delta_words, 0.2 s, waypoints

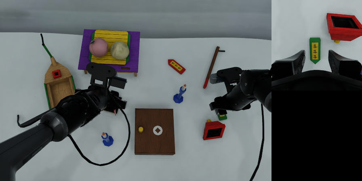R 291 734 220, -1 100 -2, -98 -1 -22, 47. L -86 676 246, 13 88 47, -96 0 26, 37. Camera 791, 0 93 36, 100 0 0

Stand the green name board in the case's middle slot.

R right 4 down 9 away 5 tipaway 1 close 1 L right 0 tipaway 0 open 1
